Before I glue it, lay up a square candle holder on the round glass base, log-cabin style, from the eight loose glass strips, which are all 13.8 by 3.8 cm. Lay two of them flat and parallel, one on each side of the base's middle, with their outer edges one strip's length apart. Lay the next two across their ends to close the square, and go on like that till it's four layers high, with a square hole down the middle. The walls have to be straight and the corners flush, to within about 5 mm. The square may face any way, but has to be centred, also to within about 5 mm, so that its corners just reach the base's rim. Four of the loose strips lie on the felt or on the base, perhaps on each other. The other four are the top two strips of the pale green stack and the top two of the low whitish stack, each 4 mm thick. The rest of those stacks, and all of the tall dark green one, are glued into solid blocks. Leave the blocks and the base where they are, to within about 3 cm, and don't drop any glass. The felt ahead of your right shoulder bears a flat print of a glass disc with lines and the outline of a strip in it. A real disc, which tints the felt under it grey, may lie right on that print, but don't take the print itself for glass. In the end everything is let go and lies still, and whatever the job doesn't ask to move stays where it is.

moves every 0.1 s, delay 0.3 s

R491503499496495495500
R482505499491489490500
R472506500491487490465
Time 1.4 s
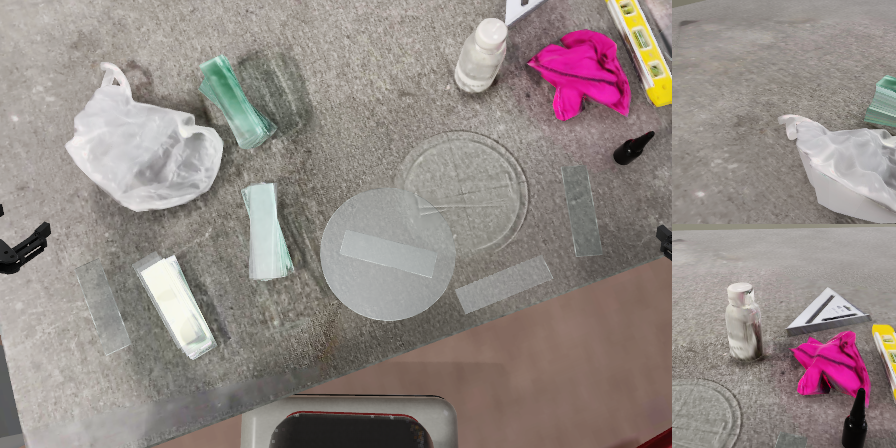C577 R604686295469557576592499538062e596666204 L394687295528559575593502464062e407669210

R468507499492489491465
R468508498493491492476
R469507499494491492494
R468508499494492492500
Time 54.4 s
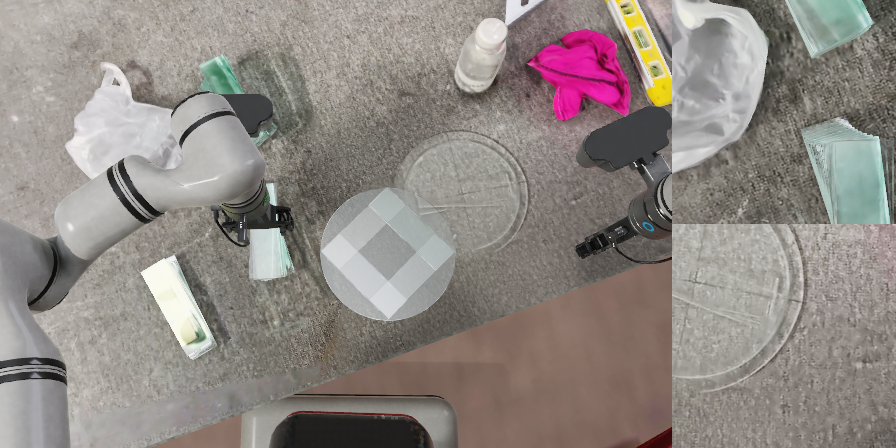C577 R585705292500600500591500543048e608629246 L469708296499600500600501503052e426631269

L500500500500500500492
L500500500500500500492
L500500500500500500492
L500494500
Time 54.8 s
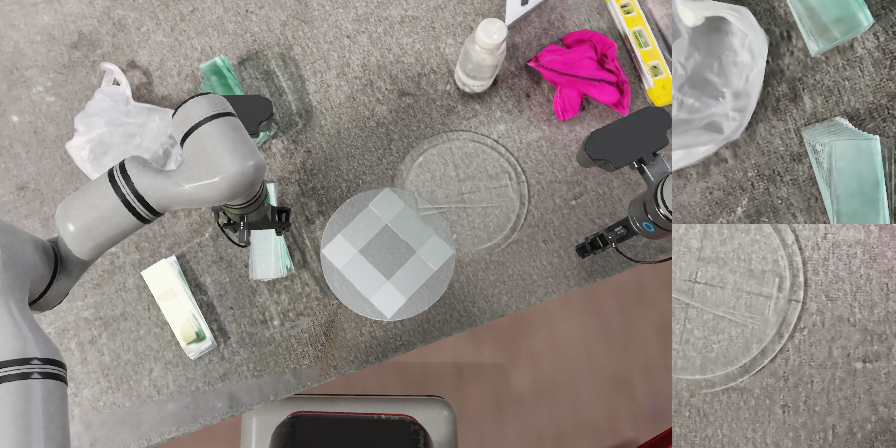C577 R585705292500600500591500543048e608629246 L469708296499600500600501504038e426631269

L501488500
L511485501500508500490
L520487501500516500490
L531493501500518499490
L536499501500517500490
L527501500500511500490
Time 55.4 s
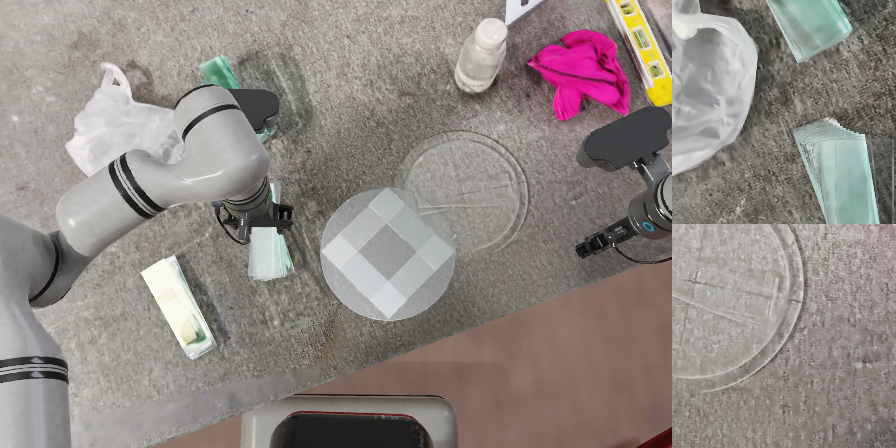C577 R585705292500600500591500542048e608629246 L471704296499600500600501496038e428629270

L527503500500511500490
L531505501500515500490
L528503499501512499490
L524503499500511500490
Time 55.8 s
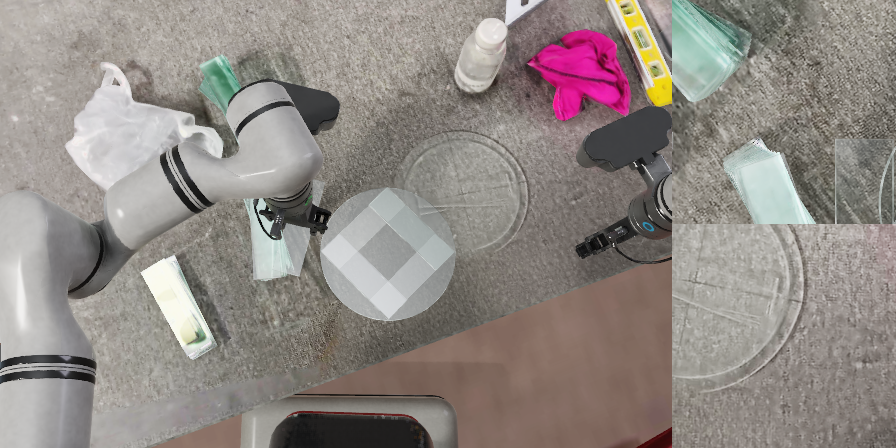C577 R585705292500600500591500542048e608629246 L483704297499600500597501475038e439627272

L522504501500512500490
L524504500500512500490
L518505499500511500490
L515505499500511500490
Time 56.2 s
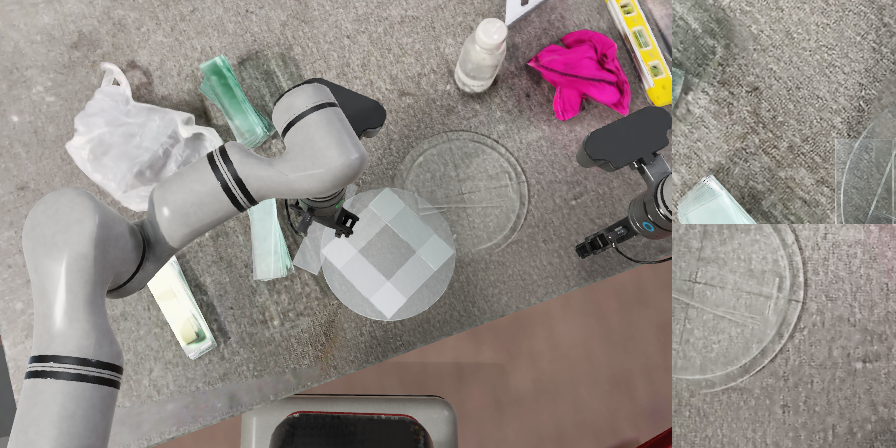C577 R585705292500600500591500542048e608629246 L493706298499600500591500458038e448626272

L512505500500509500490
L510504500500507500490
L506502500500504500490
L504503500500505500490
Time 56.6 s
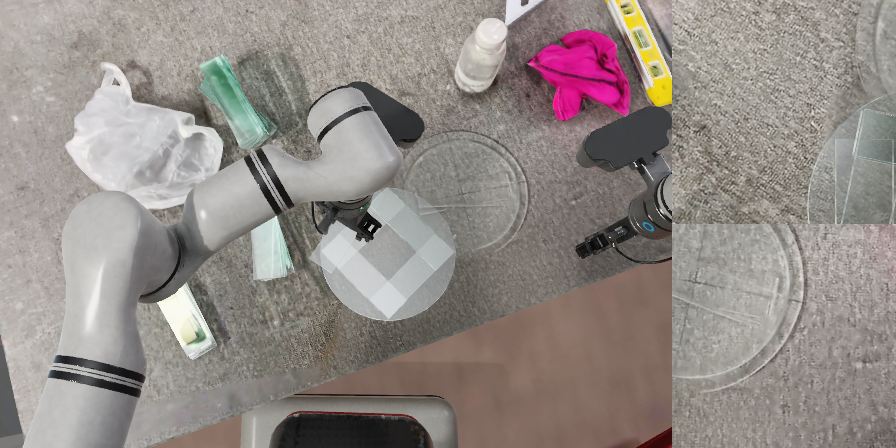C577 R585705292500600500591500542048e608629246 L499707298500600500584500445038e455626271

L503504500500507500490
L503504500501507500490
L503504500501506500490
L504505499500507500490
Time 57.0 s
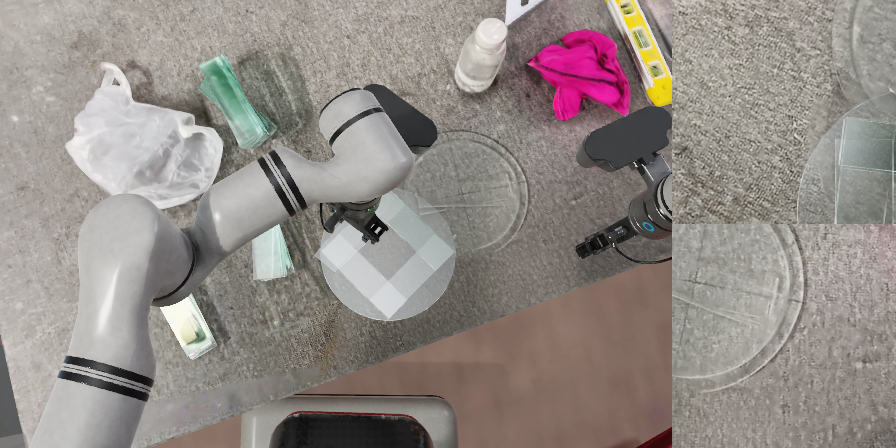C577 R585705292500600500591500542048e608629246 L502709298500600500578500437038e458627271

L502504500500505500490
L502501500
hold
hold
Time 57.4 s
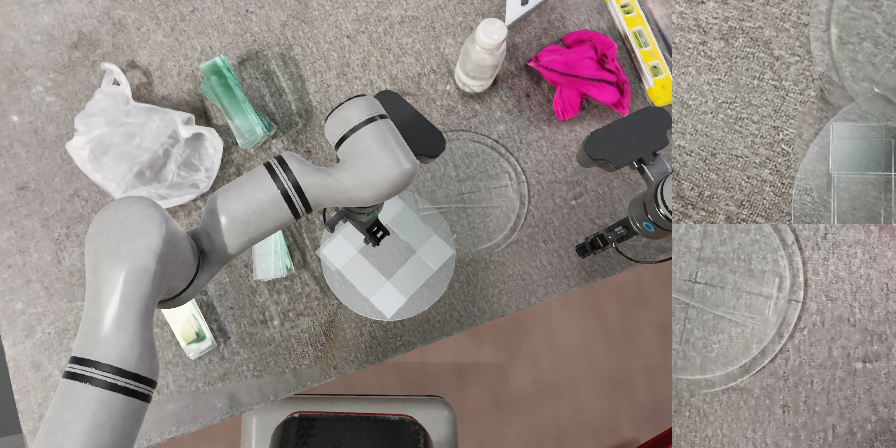C577 R585705292500600500591500542048e608629246 L503711298500600500572500431038e458627270

hold
L503502502
L504504504
L503503503
L503503501
L503504501
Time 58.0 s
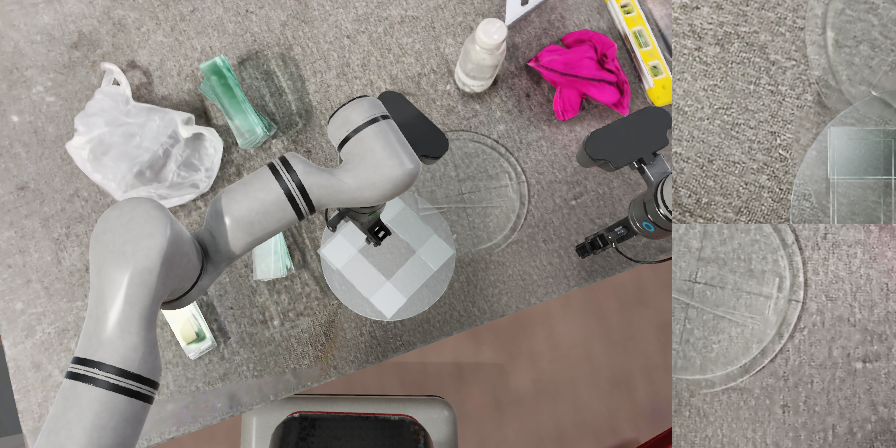C577 R585705292500600500591500542048e608629246 L504711298500600500571500429038e459627270

L502505501
L501505501
L500505501
L500505500
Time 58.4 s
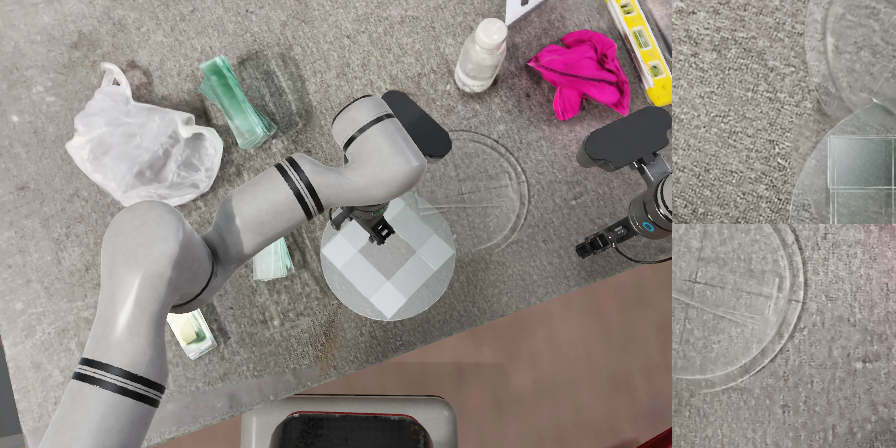C577 R585705292500600500591500542048e608629246 L505713299500600500571500429038e462628269

L500503500
hold
hold
hold
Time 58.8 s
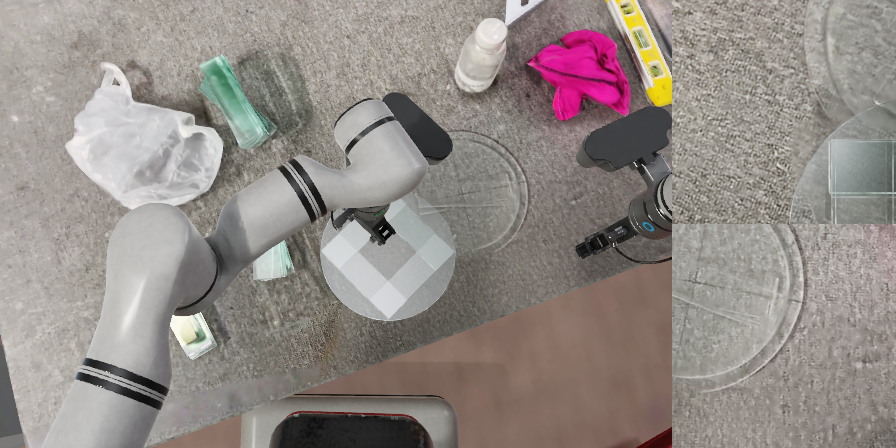C577 R585705292500600500591500542048e608629246 L505715299500600501571501429038e462629269

hold
L499500500499499500514
L499500500499500500511
L501500499500500500508
hold
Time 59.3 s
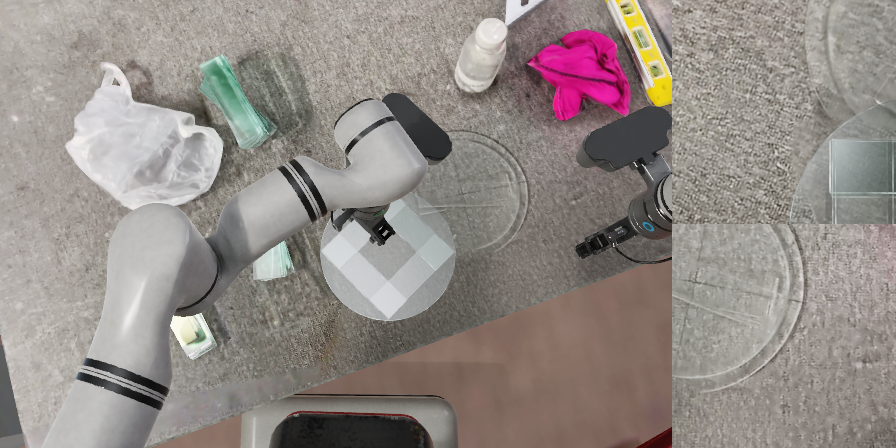C577 R585705292500600500591500542048e608629246 L505715299500600501571501429038e462629269

hold
hold
L499494501
L499488500
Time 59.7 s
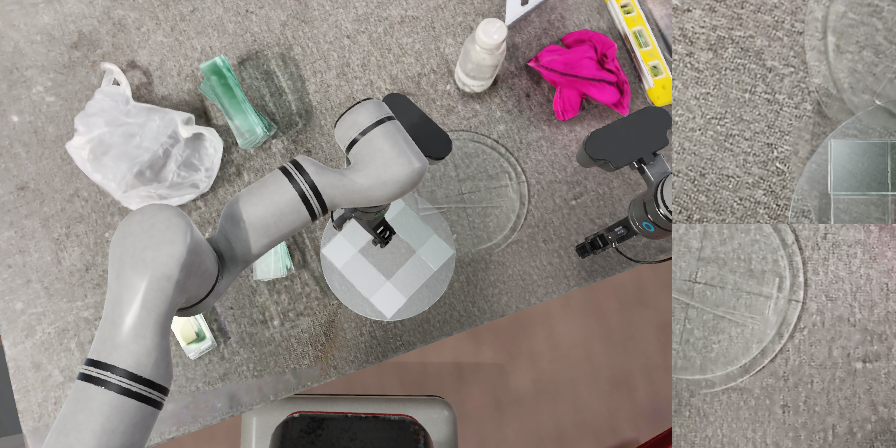C577 R585705292500600500591500542048e608629246 L505715299500600500571500430047e463629269

L491483500500492500500
L482482499500483500500
L470485500500481500505
L465488500500482500505
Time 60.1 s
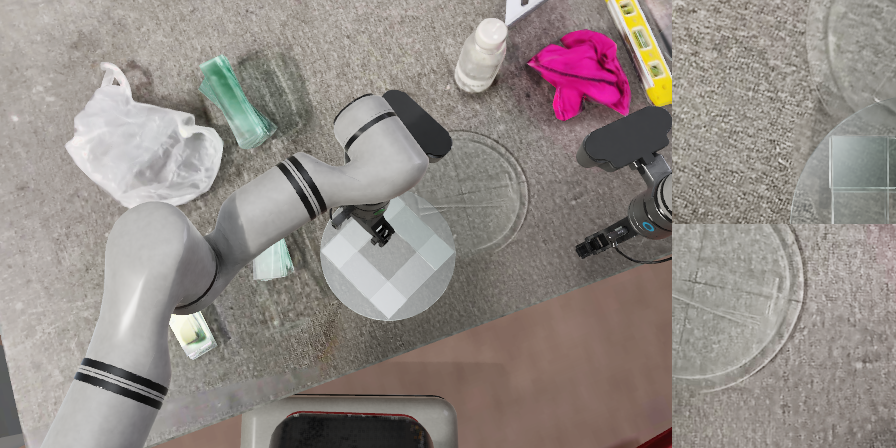C577 R585705292500600500591500542048e608629246 L505713299499600500571500430047e462628269

L473493501500488500500
L473494500500488500500
L469493498500484500500
L472495500500488500500
